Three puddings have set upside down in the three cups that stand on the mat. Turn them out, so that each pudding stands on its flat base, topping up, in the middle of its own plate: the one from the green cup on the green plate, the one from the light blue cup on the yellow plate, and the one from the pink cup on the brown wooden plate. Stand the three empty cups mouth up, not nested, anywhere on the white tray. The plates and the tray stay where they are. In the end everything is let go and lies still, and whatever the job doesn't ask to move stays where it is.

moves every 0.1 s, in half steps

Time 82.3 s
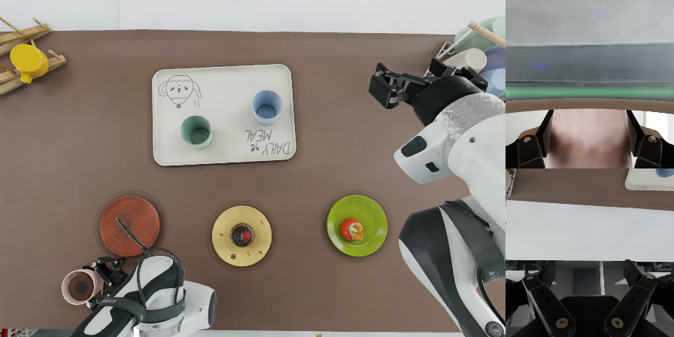C583 R562628311492567573400498491087e601575153 L396707207405530508491500400069e417581162

L501486503
L501470503
L509454521514500493490
L518438537527504487490
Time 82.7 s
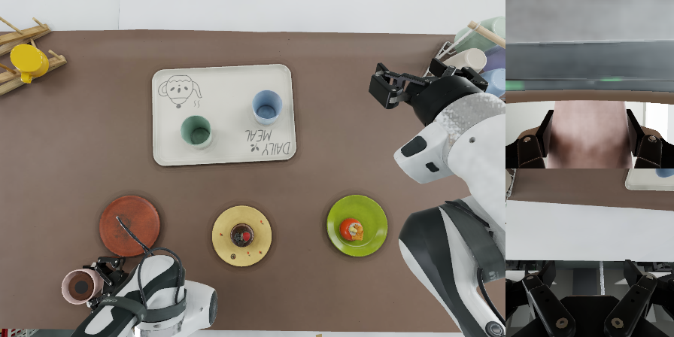C583 R562628311492567573400498491087e601575153 L396706208405530508491501400069e416581161

L526428560542506480490
L529420574552508478490
L532426582555508475490
L533436586555508475490
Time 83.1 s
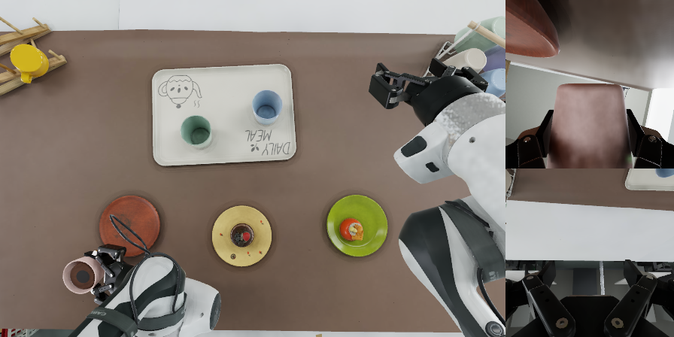C583 R562628311492567573400498491087e601575153 L402698218408535519489523403069e412579156

L534450589552508473490
L533458591551506475490
L531466594548506476490
L531470596548504476490
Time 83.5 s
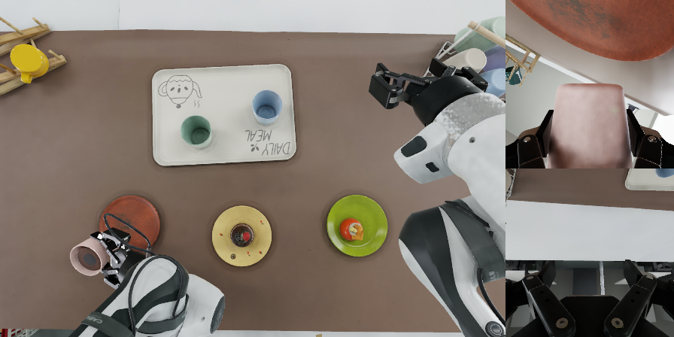C583 R562628311492567573400498491087e601575153 L408694231413538532488547412069e410578154

L530476598546504475490
L532482599546504475490
L521490573534502484490
L519496566532502485490
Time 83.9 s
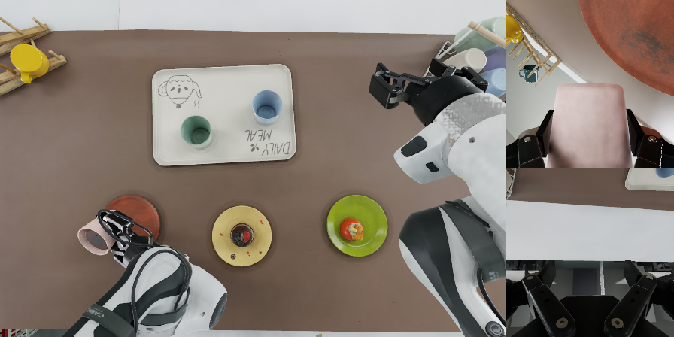C583 R562628311492567573400498491087e601575153 L413692243418539542491564424069e411578156

L518500563532502485490
L520500564532504485490
L513498553524502488490
L509498547522502489490
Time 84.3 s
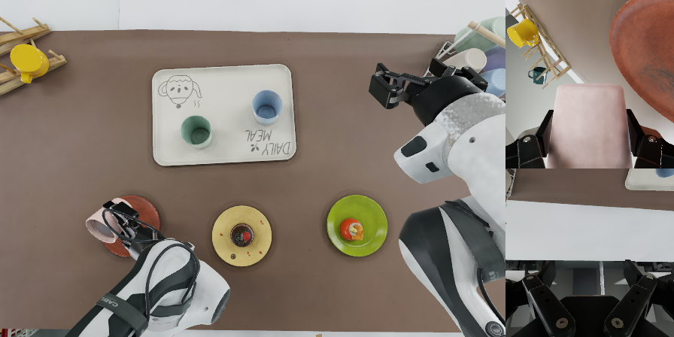C583 R562628311492567573400498491087e601575153 L416694249421537549493574433069e413579159

L509496542520500488490
L508496540520502488490
L505496536520502488490
L504496534517502490490
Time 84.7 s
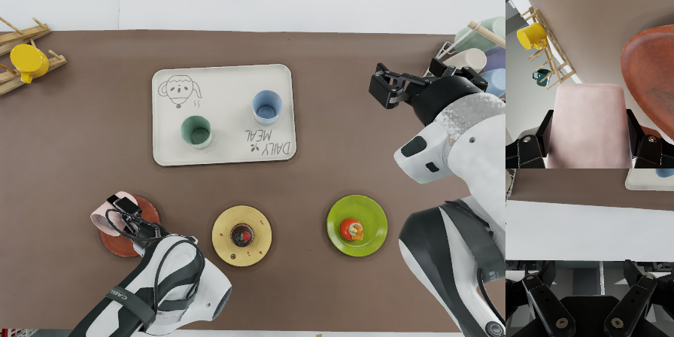C583 R562628311492567573400498491087e601575153 L418695253423535552495579439069e414580162

L502494533517500490490
L502494533517500490490
L502494533514500491490
L500492526512500492490
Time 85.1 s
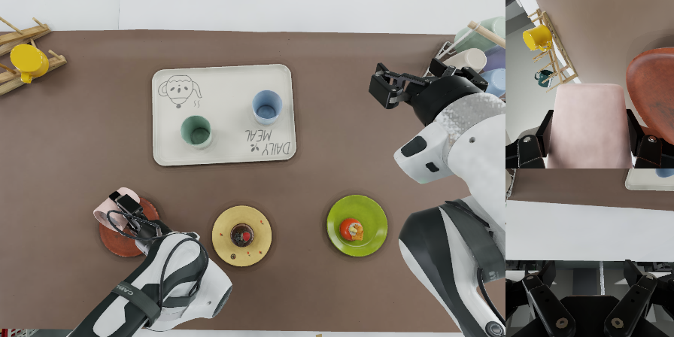C583 R562628311492567573400498491087e601575153 L419696255424534555496582443069e415581163

L498490521507500494490
L497488518507500494490
L496486516504500495490
L496486516504500495490
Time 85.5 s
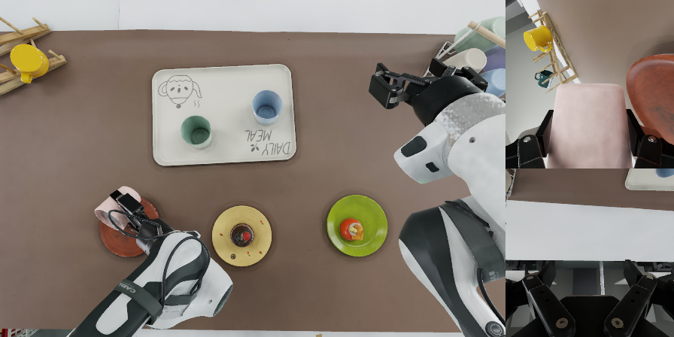C583 R562628311492567573400498491087e601575153 L419696256424534555497583444069e416581164

L496486516504500495490
L495488513504500495490
L495490507
L497492501
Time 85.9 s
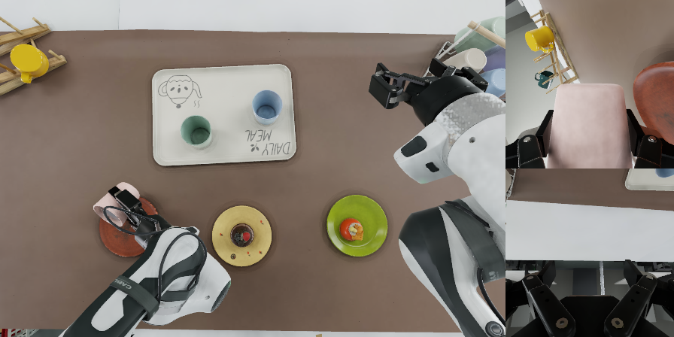C583 R562628311492567573400498491087e601575153 L418695258424535555498584445069e415581164

L501492498
L501492496
L501492496
L500494494
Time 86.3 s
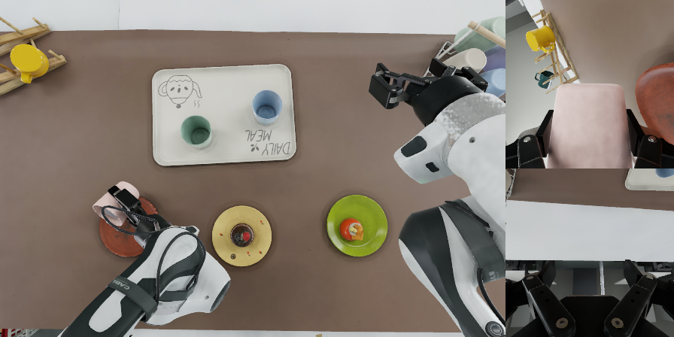C583 R562628311492567573400498491087e601575153 L418695259424535555499584446069e415581164

L500496494
L498500493
L498502493
L498502493
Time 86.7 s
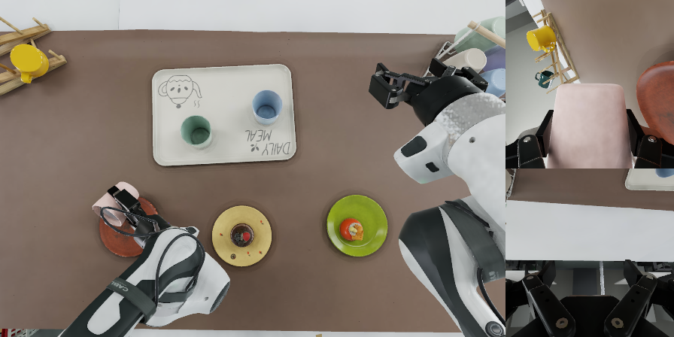C583 R562628311492567573400498491087e601575153 L418695258424535555499584446069e415581163

L500500496
hold
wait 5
L500508500506498496490
L502514501513494490490
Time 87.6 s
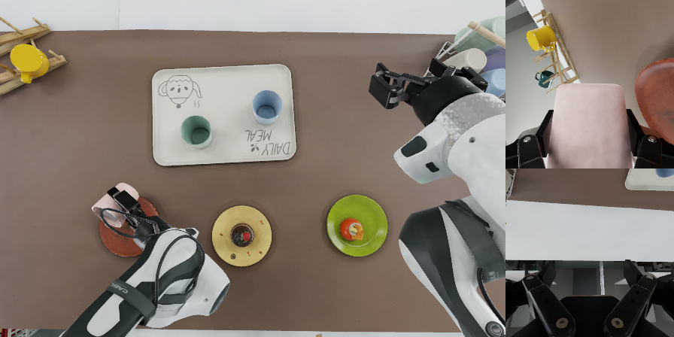C583 R562628311492567573400498491087e601575153 L418695258425535556500585447069e414581163

L502524501518492488490
L502534501520492487490
L502532501551478464490
L503528503579464441490
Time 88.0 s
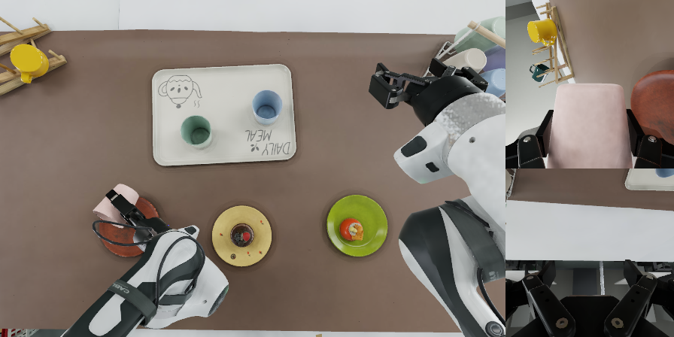C583 R562628311492567573400498491087e601575153 L418696257425535556509590456069e415581163

L504524506599456430490
L506520507580464446490
L506518507586462441490
L504514506592460442490
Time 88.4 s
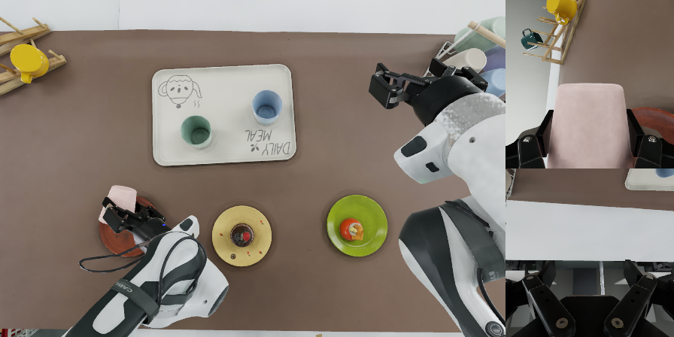C583 R562628311492567573400498491087e601575153 L418697257426535557548587509069e415581164

L503512508577466453490
L502510507586464450490
L493504497575468459490
L485498488565472466490
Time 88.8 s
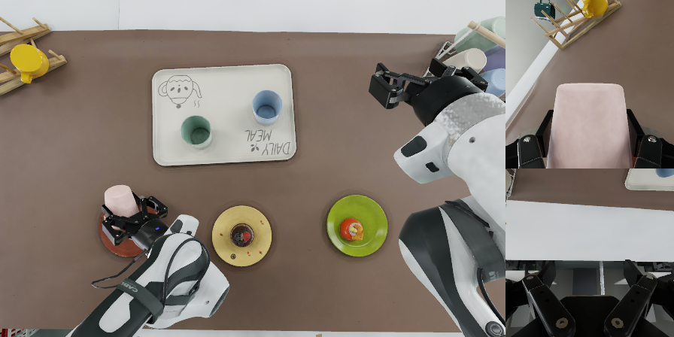C583 R562628311492567573400498491087e601575153 L418697257425533558563563545069e416582165

L480492479552478471490
L478488474545482475490
L476484473544484476490
L474478473544484476490
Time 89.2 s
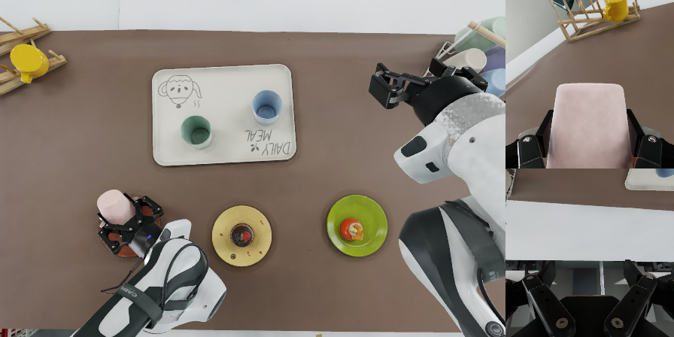C583 R562628311492567573400498491087e601575153 L415697254424531557565537566069e415581163

L480466481533488483490
L485454490523492490490
L487432499518494492490
L488414504517494494490
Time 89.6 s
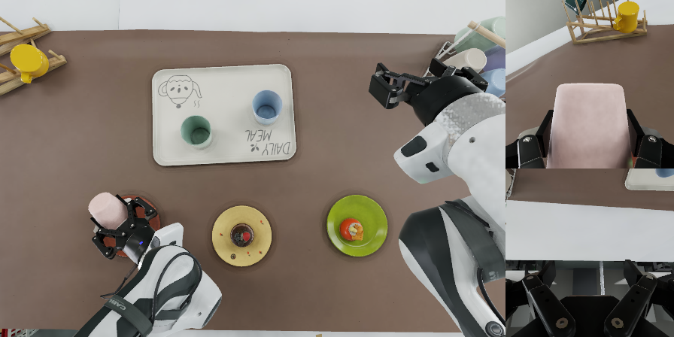C583 R562628311492567573400498491087e601575153 L413691253424529558565525572069e412579158

L485404505516492491490
L481400503514492491490
L481428499509492495490
L481458494503494499490
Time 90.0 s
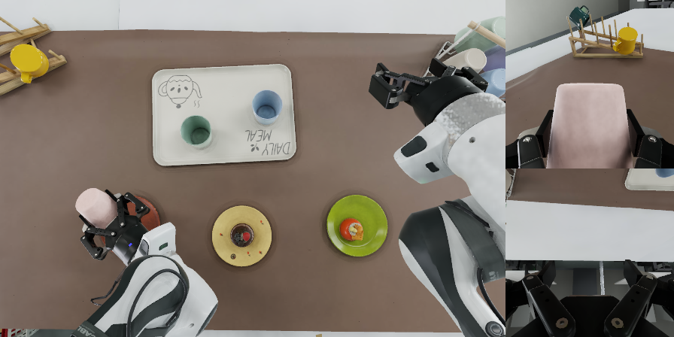C583 R562628311492567573400498491087e601575153 L413678255425528560565515574069e406577151

L482484491497494501490
L485502490497494503490
L486506492495492502490
L489504496497492501490
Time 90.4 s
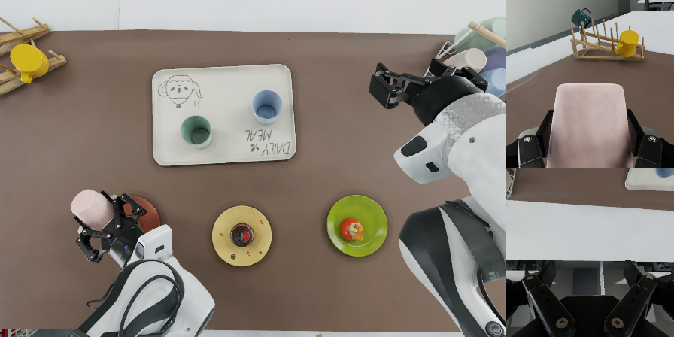C583 R562628311492567573400498491087e601575153 L412677254425527560565515574069e405576149

L491502496497494501490
L494502500
hold
hold
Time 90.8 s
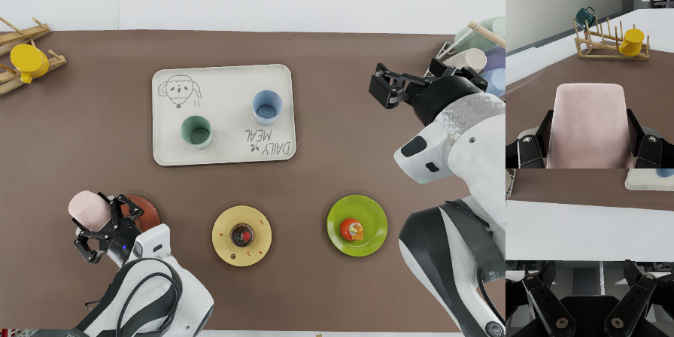C583 R562628311492567573400498491087e601575153 L411677253424528558564516575069e404576149

hold
L503500503
L505500504
L505500504
L503502503
L501502503
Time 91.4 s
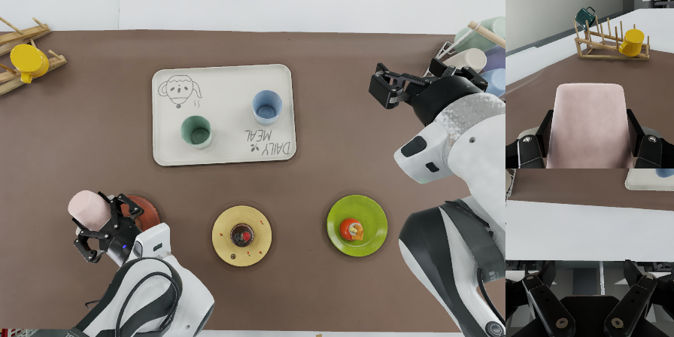C583 R562628311492567573400498491087e601575153 L411677253424528558563516576069e405576149

L502504501
hold
hold
hold
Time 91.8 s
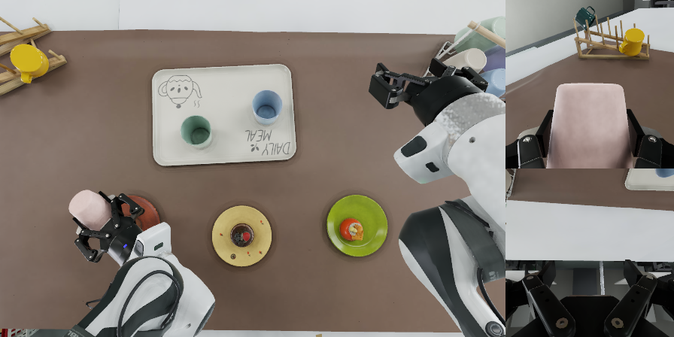C583 R562628311492567573400498491087e601575153 L411677254423528558563517576069e405576149

hold
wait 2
L500498500464512526490
L500498500430524552490
L500498500435522550490
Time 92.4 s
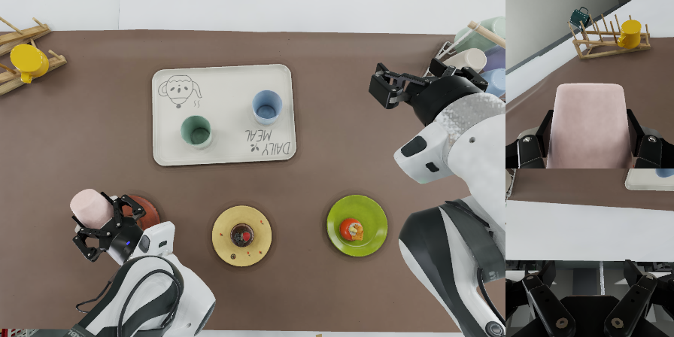C583 R562628311492567573400498491087e601575153 L411677254423528558564533569069e405576149

L500500500421528559490
L500500500411532566490
L501502498427526555490
L501502498418530560490
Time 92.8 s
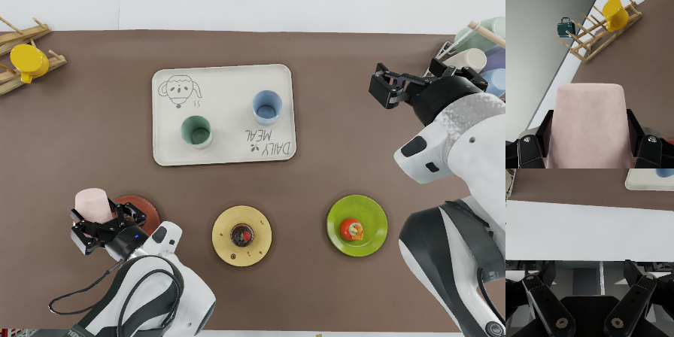C583 R562628311492567573400498491087e601575153 L411677254423528557555574538069e405576149

L500502500410532565490
L500502500427528555490
L507502509451508519490
L512502518475486488490
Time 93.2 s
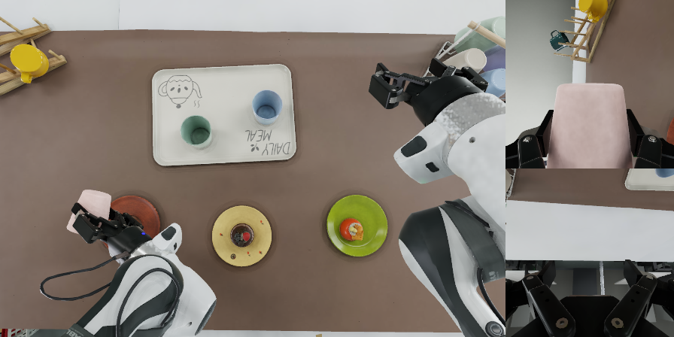C583 R562628311492567573400498491087e601575153 L411677253422530555535594500069e405577150

L518502531486472471490
L521504545490468461490
L524510553490466460490
L525514555491466458490
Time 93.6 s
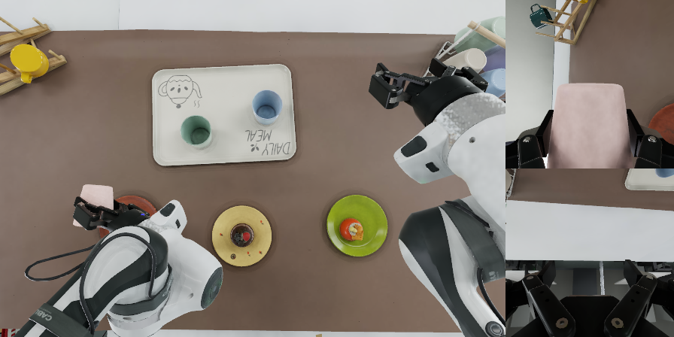C583 R562628311492567573400498491087e601575153 L414676256420546538551586502069e406577153

L527516558493464458490
L528516559493464458490
L530516559493464458490
L531516562495466459490
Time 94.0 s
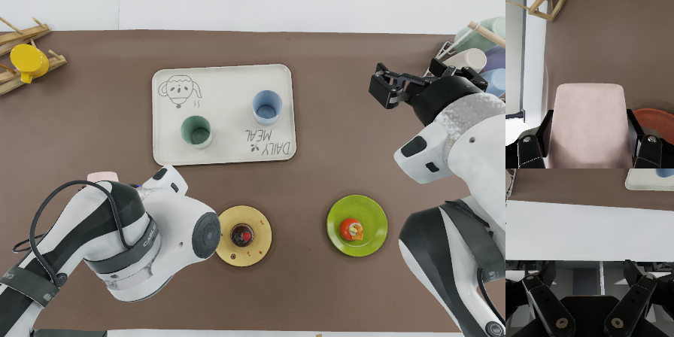C583 R562628311492567573400498491087e601575153 L418678262426564520567574511069e409579160

L532516565495466459490
L532516566495466459490
L533514569495464457490
L532514571497464460490
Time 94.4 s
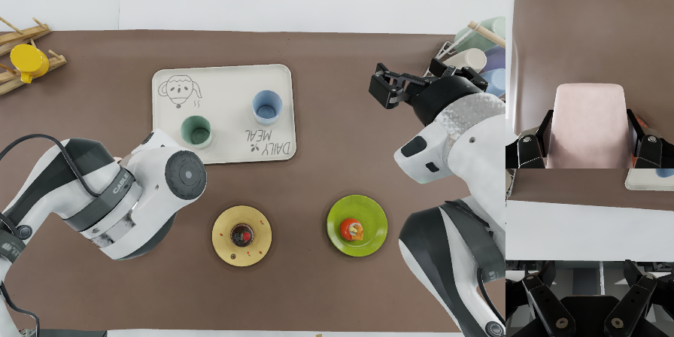C583 R562628311492567573400498491087e601575153 L423680269439579503578559523069e411582168

L531514573497464460490
L530514570497464460490
L530514570496464462490
L528514569496464462490
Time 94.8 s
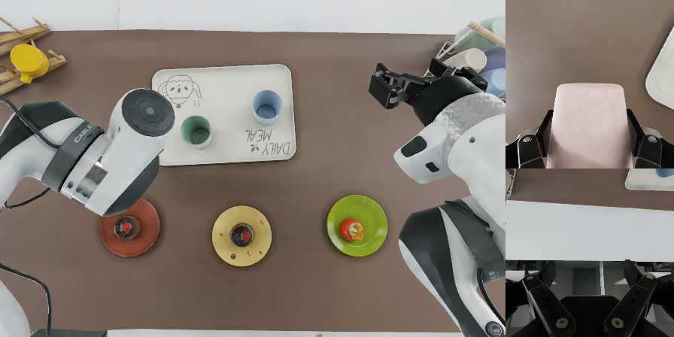C583 R562628311492567573400498491087e601575153 L427682276456589492583544536069e412585176

L527512569493462463490
L525512566493462463490
L525512568493462463490
L525512568493462463490
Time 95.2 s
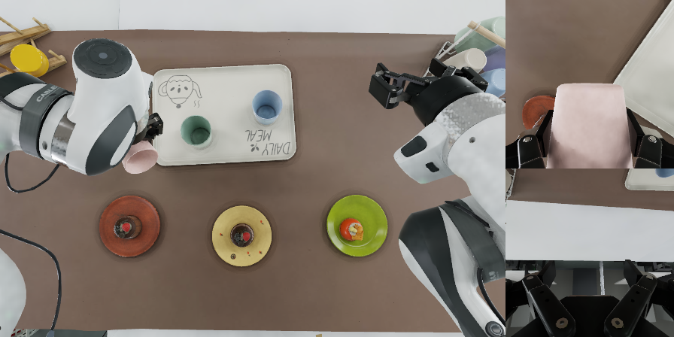C583 R562628311492567573400498491087e601575153 L433685285481596481581526553069e412591186

L525512566493462463490
L524512565493462463490
L524514565495460464490
L524514565495460464490
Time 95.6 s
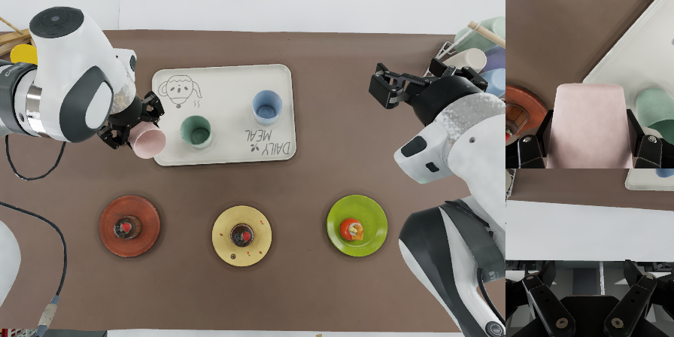C583 R562628311492567573400498491087e601575153 L438687293506597476574512566069e409597194

L524514563492458465490
L525514562492456465490
L527514562492456465490
L525514562491456462490
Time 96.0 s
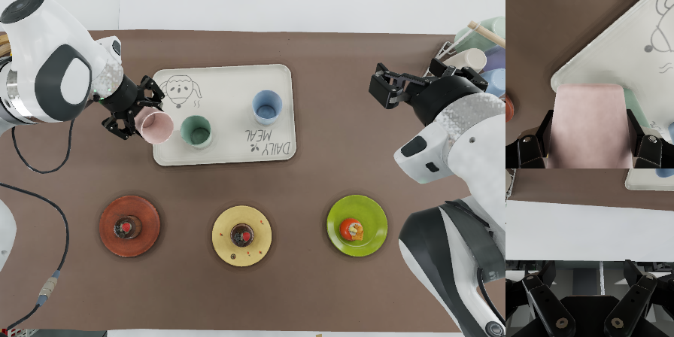C583 R562628311492567573400498491087e601575153 L443690301530592475561501579069e406603201

L525514562493456463490
L522516563493454463490
L522516565493454463490
L522516563493452463490
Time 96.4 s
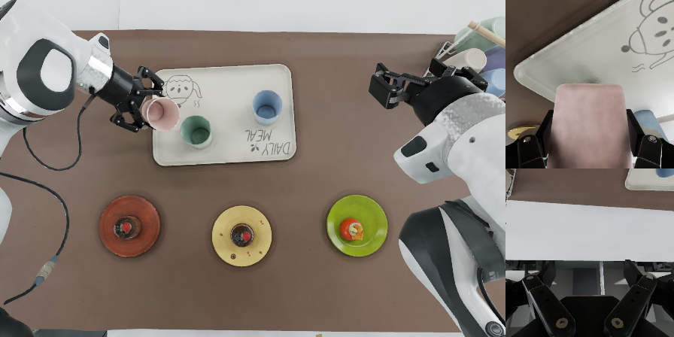C583 R562628311492567573400498491087e601575153 L447693308553582479544494589069e402608205

L521516562493452463490
L518516559492452465490
L516518552491454464490
L514520546491454464490
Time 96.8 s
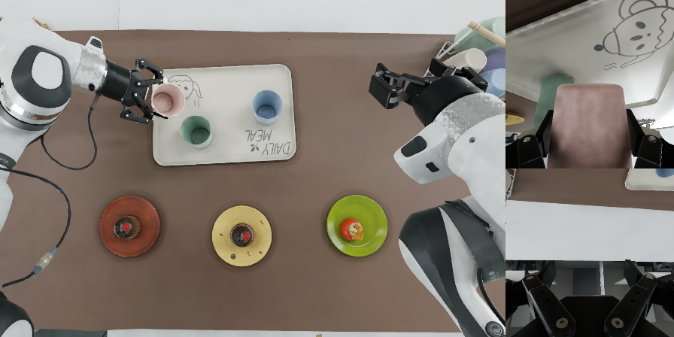C583 R562628311492567573400498491087e601575153 L452695316572568490524490597069e398612208

L513520542489454463490
L510520539489454463490
L508520535491454464490
L506520533491454464490
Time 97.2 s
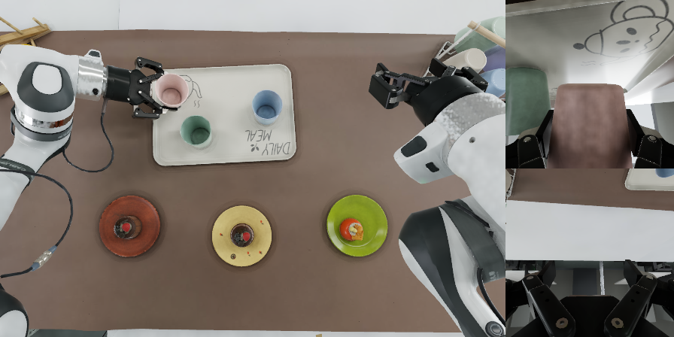C583 R562628311492567573400498491087e601575153 L455698322586551503501493600069e395615210

L504520527492456465490
L502522522492458465490
L499526519494464472490
L498530516495472481490
